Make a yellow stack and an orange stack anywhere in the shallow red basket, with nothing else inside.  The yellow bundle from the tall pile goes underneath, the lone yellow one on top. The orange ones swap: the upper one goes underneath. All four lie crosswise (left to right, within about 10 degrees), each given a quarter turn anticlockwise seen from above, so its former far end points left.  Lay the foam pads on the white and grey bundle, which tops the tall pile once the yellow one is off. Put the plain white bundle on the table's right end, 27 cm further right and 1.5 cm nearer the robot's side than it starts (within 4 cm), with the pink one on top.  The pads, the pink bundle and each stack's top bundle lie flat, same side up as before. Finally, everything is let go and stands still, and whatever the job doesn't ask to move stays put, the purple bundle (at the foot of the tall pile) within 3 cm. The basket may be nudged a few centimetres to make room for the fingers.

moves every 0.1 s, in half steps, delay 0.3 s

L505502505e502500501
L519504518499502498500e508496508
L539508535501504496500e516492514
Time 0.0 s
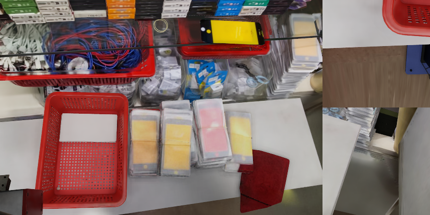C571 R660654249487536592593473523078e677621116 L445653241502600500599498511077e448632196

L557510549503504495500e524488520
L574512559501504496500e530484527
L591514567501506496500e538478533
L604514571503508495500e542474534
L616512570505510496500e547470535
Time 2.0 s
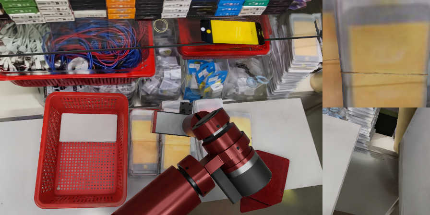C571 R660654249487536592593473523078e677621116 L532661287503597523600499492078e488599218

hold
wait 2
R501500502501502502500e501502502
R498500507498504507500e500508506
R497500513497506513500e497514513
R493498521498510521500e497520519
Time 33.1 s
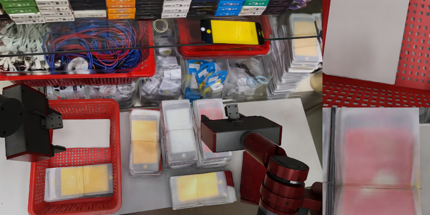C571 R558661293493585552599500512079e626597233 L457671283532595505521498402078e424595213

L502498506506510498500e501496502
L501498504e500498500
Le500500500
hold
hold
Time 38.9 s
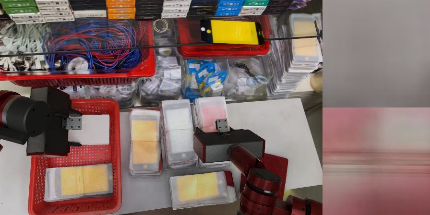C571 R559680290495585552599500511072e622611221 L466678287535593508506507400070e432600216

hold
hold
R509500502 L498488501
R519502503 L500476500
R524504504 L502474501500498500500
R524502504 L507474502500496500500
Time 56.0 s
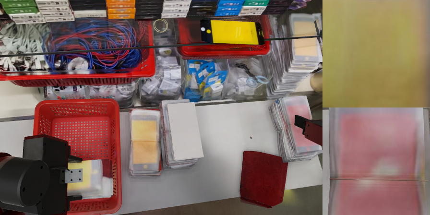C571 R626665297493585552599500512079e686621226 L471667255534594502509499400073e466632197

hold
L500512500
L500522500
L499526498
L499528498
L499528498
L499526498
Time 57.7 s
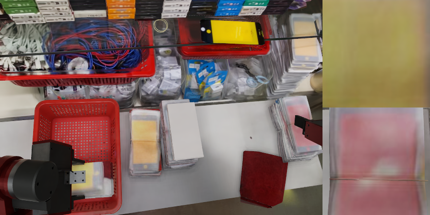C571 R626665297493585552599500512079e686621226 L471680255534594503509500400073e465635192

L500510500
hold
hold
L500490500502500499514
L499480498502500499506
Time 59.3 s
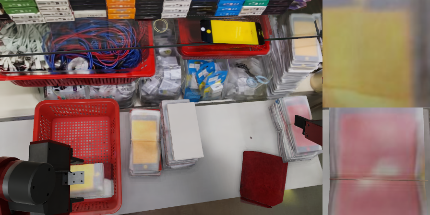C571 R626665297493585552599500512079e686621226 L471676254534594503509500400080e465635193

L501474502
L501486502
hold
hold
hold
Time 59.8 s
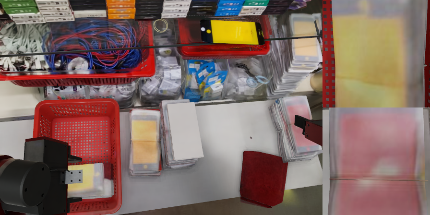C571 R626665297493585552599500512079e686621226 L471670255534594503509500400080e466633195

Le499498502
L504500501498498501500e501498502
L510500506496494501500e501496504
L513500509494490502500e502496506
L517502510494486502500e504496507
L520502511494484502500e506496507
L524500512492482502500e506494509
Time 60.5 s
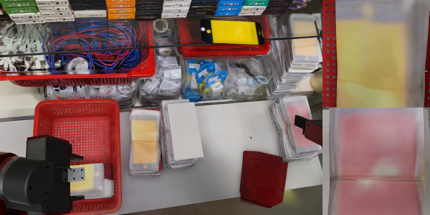C571 R626665297493585552599500512079e686621226 L472670255534594503512499401080e466633196

L527500515491480505500e507492511
L529502517491478505500e507492511
L531500516491476505500e507492511
L533500516491474506500e509490510
L534500518493472506500e509490512
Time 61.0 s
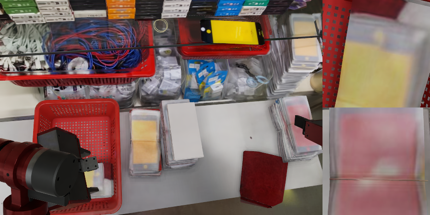C571 R626665297493585552599500512079e686621226 L479670259530595501531491405080e468631198

L536500517493472506500e509490512
L536502517492470508500e510488514
L538502517492468508500e510486514
L538500517494468508500e512488513
L536500517496468507500e511488511
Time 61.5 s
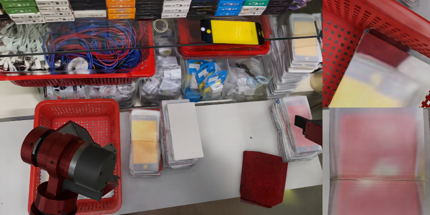C571 R626665297493585552599500512079e686621226 L488671264524597501558487419080e470628201

L535500515498468507500e511488511
L535500513498468509500e511488511
L535500513498468509500e511486511
L531500514500468506500e511486511
L528500513502468506500e511488509
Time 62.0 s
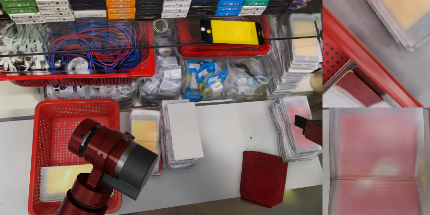C571 R626665297493585552599500512079e686621226 L498671269516599504582488444080e473625205

L528500513502470508500e511488509
L526500512502472506500e511486509
L524498510504474505500e510488508
L522500511504476505500e510490508
L519500509503476503500e510490506
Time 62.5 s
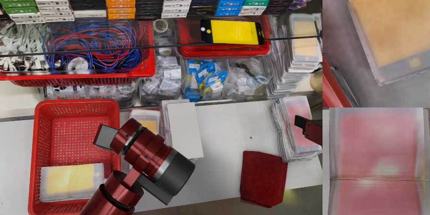C571 R626665297493585552599500512079e686621226 L506671272509599507595494470080e476622208

L517498508505478503500e507492504
L514498506505484503500e505494505
L512500505503486503500e505494505
L510500506503488503500e505494505
L505500505502492501500e502496501
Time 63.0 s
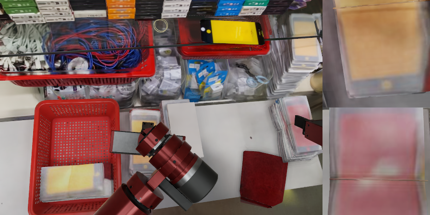C571 R626665297493585552599500512079e686621226 L511671275503599512600498495080e478619209

L502500501e502500499
Le500500500
hold
hold
hold
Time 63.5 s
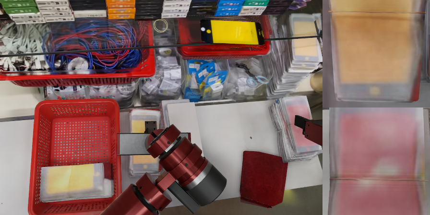C571 R626665297493585552599500512079e686621226 L514671276500599515600500504080e479618210

hold
L499510498
L498520494
L497526490
L500526492
L500526494
L498526494
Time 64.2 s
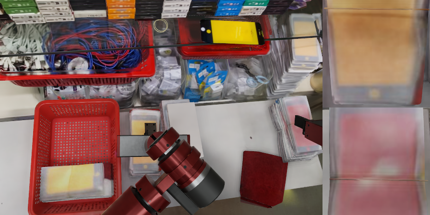C571 R626665297493585552599500512079e686621226 L513673275500599515600500504080e479619209

L499526496
L499526498
L498522499
L498520499
L499516498
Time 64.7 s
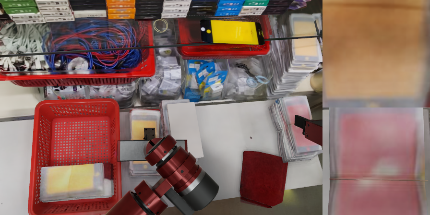C571 R626665297493585552599500512079e686621226 L514680274500599515600500504080e478622207

L499512498
L500512500
L500512500
L499506498
hold
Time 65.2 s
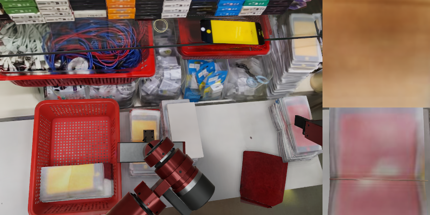C571 R626665297493585552599500512079e686621226 L513685274500599515600500504080e478622207

L500500500500500500489
L500500500500500500489
L500500500500500500495
hold
hold
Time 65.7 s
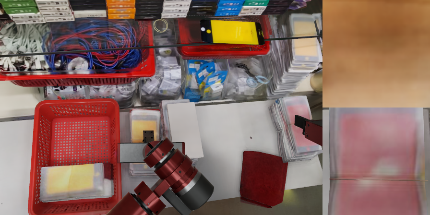C571 R626665297493585552599500512079e686621226 L513686274500599515600500504073e478623206

hold
L500492500500500500460
L500482500
L500478500
L501478502
L501478502
L502476499
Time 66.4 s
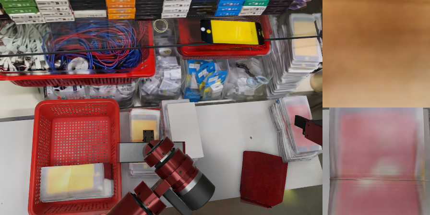C571 R626665297493585552599500512079e686621226 L513683274500599515600500504072e478622207

L502476499
L501478502e492492508
L501478502e492492510
L499478502
L501488502
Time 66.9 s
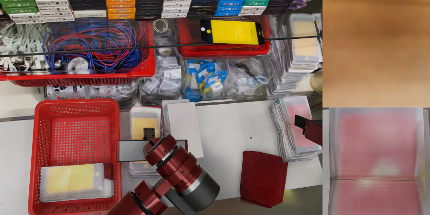C571 R626665297493585552599500512079e686621226 L513678274500599515600500504072e478621208

L501496502
hold
hold
hold
L496490499500494500490
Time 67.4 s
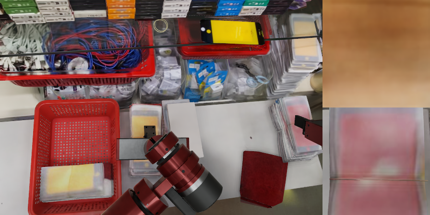C571 R626665297493585552599500512079e686621226 L513674274500599515600500504072e478620209

L488480501500486500490
L485480504500480500490
L481484505500474500490
L478488504500472500490
L476492504500470500490
L474496505502470499490
L474498505502470499490
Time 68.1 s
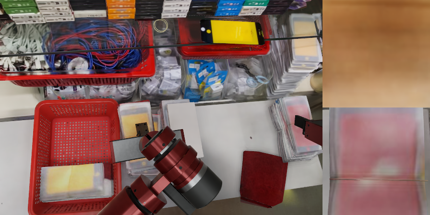C571 R626665297493585552599500512079e686621226 L509670275497599514597500522072e478619210

L474500503500468500490
L474500503500468500490
L474500505500468500490
L474500505500468500490
L474500505500470500490
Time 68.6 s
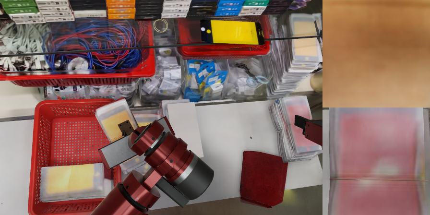C571 R626665297493585552599500512079e686621226 L502669276493599513586500551072e478619209

L474500505500470500490
L474500505500468500490
L474500503500468500490
L474498503500468500490e488490509
L474500505500468500490e488490509
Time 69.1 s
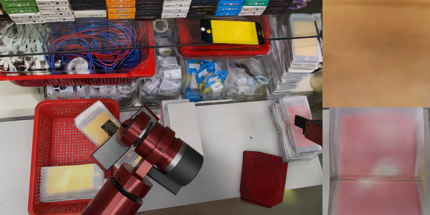C571 R626665297493585552599500512079e686621226 L494669277489599510566500575073e478618210

L471500506500470500490
L474500505500468500490
L474498505500468500490
L474498505500470500490
L472500505500468500490
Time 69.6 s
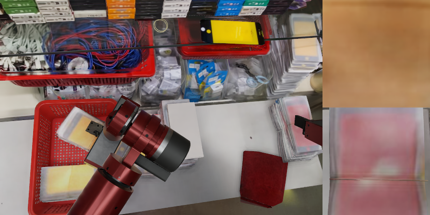C571 R626665297493585552599500512079e686621226 L487669278486599506540500592073e476616212

L472500503500468500490
L474504503500470500490
L476510504500472500490
L480516503500478500490
L486520502500484500490
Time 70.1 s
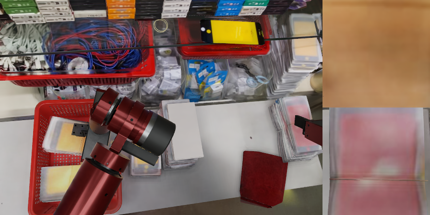C571 R626665297493585552599500512079e686621226 L480669279485599502509500600072e475613214

L490524501500490500490
L494526502
L496528499498496501490
L496526499
L498524501
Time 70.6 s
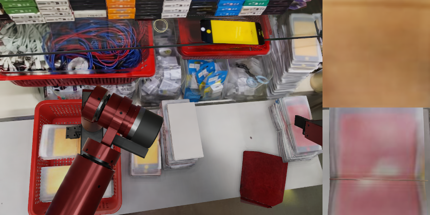C571 R626665297493585552599500512079e686621226 L476674280486599500494499600073e474612215

L498526499
L498516499
L498514499
L500518500
L499516498
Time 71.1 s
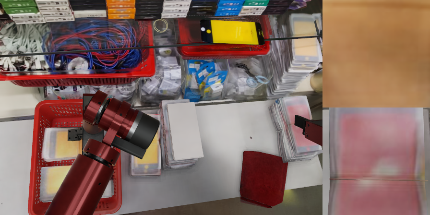C571 R626665297493585552599500512079e686621226 L476681280486599499492500600072e474611215

L498516499
L498518501
L500514500
L499510498
L499510498
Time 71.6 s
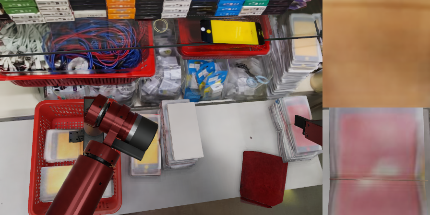C571 R626665297493585552599500512079e686621226 L476686280486599499492500600072e474612215

L500512500
L498508501
hold
hold
L500490500500498500514
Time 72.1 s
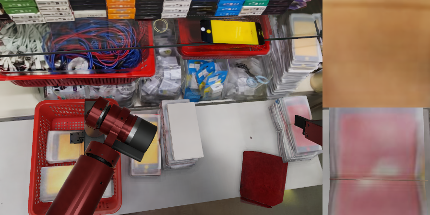C571 R626665297493585552599500512079e686621226 L476689280485599499492500600072e474611215

L500480500500498500507
L500478500
L500478500
L500490500
hold
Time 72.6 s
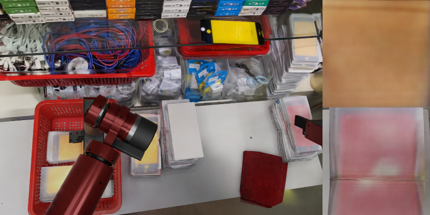C571 R626665297493585552599500512079e686621226 L476686280485599498491500600082e474611215

hold
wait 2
L500488500
L500478500
L501476502
L502476501
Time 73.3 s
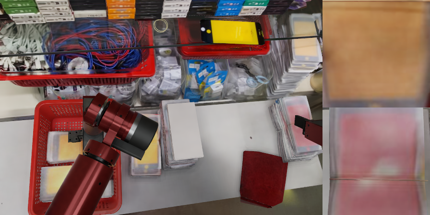C571 R626665297493585552599500512079e686621226 L476683280485599498491500600080e474611215

L502476501
L501476502
L501476502
L500476500
L500476500
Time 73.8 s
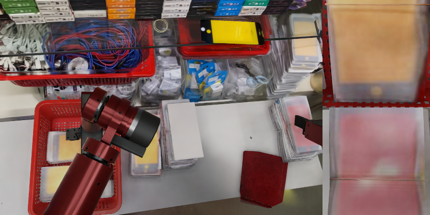C571 R626665297493585552599500512079e686621226 L476677280485599498491500600080e474611215

L502476501
L502486501
L501496502
hold
hold
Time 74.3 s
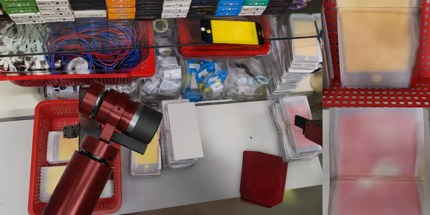C571 R626665297493585552599500512079e686621226 L476671280485599498491500600080e474610215

L502498501502504499500e499502498
L510496508502516499500e498502501
L521494515504530499500e495498504
L529488521506542498500e493498504
L539488522504554501500e491496505
L549488520504562501500e489494507
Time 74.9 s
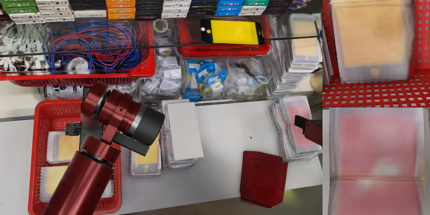C571 R626665297493585552599500512079e686621226 L478670281486599501501499600080e474610216

L554488516504568501500e489498505
L560494508505574503500e489498505
L565498497503576503500e488500503
L563506487499574504500e491498505
L561510479499570504500e491496505
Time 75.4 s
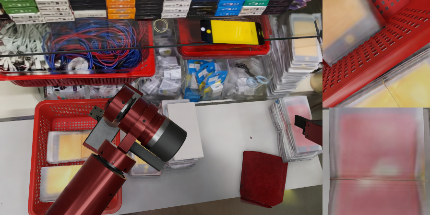C571 R626665297493585552599500512079e686621226 L491667286491599513557494582080e471609217

L557512474499566504500e490498503
L548516470497560505500e494498502
L537516469497548505500e494500502
L527512476497534505500e496500501
L513508486499520502500e498500501
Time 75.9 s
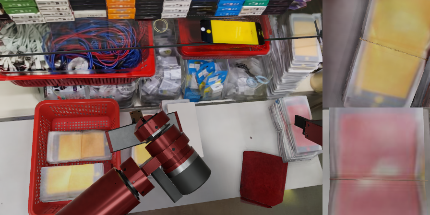C571 R626665297493585552599500512079e686621226 L509669281498599516597497526080e469609218

L505502495500506500500e496502499
hold
hold
hold
hold
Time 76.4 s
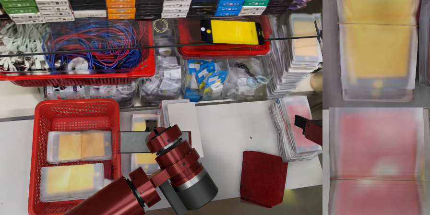C571 R626665297493585552599500512079e686621226 L514671277500599515600500503080e468609218

L501510496
L499520490498502501500
L498524486
L500524485496502499500e519532478
L500524485e524534475
L508526483495502497500
L503524487
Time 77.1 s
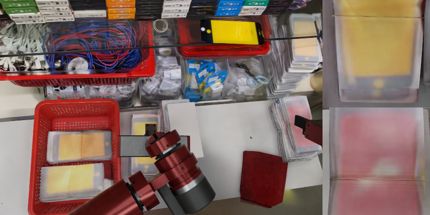C571 R626665297493585552599500512079e686621226 L513675275499599514600500502080e468612217

L500522485498502501500
L499524488e514520484
L500524492498500501500e520520482
L506526490
L503526497
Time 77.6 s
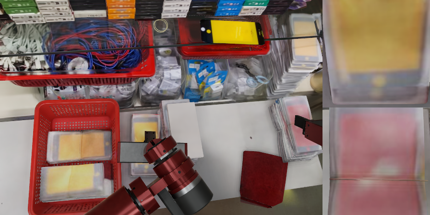C571 R626665297493585552599500512079e686621226 L513681272500599511600500501080e470617213

L500524500
L499520498
L499516498
L500512500e512506492
L500510500e514506492
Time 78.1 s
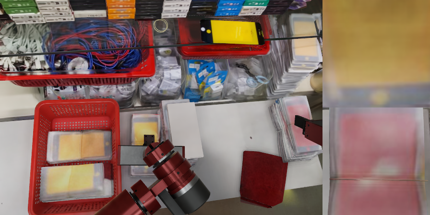C571 R626665297493585552599500512079e686621226 L514688271500599510600500501080e473620210

L503512497
L502508499
hold
L500500500500502500489
L500500500500502500489
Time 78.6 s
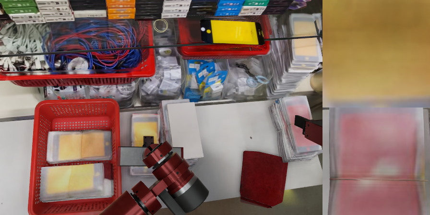C571 R626665297493585552599500512079e686621226 L514691271500599510600500501080e474622209

L500500500500500500495
hold
hold
hold
L502490499500500500460
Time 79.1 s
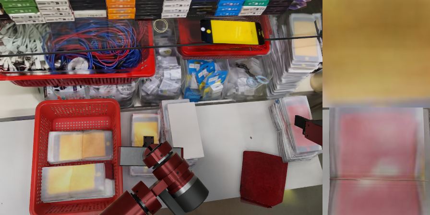C571 R626665297493585552599500512079e686621226 L514691271500599510600500500073e474621209

L502480499
L501476502
L500476500
L500476500
L501478502
L501478502
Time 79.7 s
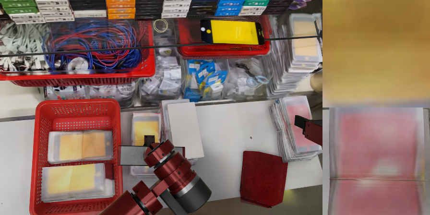C571 R626665297493585552599500512079e686621226 L514687270500599510600500500073e474621209

L501476502
L501476502
L501476502
L501476502
L501476502
